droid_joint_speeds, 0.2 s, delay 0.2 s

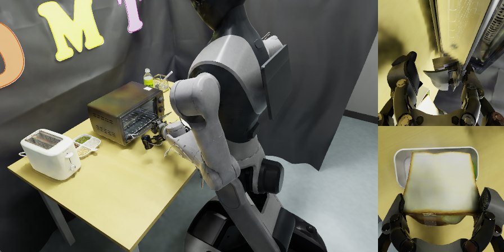R joints -127 -10 89 -132 -55 -9 26, 252 -209 85, 35 48 -80, 89 -43 13, 108. L joints 104 -92 -61 -105 4 19 6, 381 -4 92, 83 -36 -42, 43 -7 90, 64. Camera -331 814 872, 43 -69 -58, -85 -52 0

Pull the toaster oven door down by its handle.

[0.00, 0.00, 0.00, 0.00, 0.00, 0.00, 0.00, 0.16, -0.07, -0.05, 0.06, -0.13, 0.00, 0.91, 0.09, 0.58]
